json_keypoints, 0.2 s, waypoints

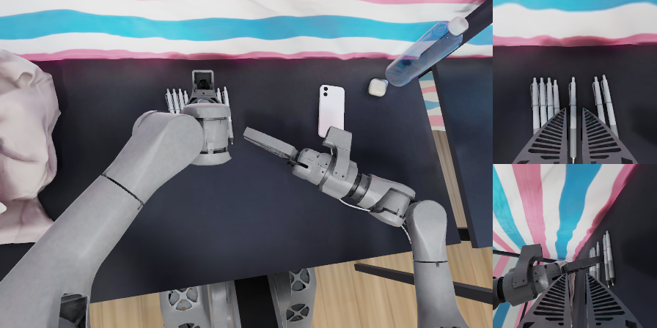R 452 -10 95, 55 83 -13, 9 -21 -97, 29. L 535 91 19, 41 -3 -91, -6 -100 0, 24. Base. Camera 259 126 779, 18 -17 -97, -13 -98 14
{"right": {"points": [386.2, -109.3, 110.7, 449.9, -5.1, 119.2, 454.2, -15.4, 71.2]}, "left": {"points": [485.9, 93.8, 128.5, 533.2, 68.6, 18.9, 535.9, 112.5, 18.8]}, "base": [0.0, 0.0, 0.000]}

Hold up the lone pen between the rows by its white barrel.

{"right": {"points": [386.1, -109.4, 111.5, 449.7, -5.0, 120.3, 454.0, -15.5, 71.5]}, "left": {"points": [484.6, 92.4, 127.2, 532.0, 67.6, 17.6, 534.8, 110.9, 17.6]}, "base": [-0.2, -0.1, 0.000]}
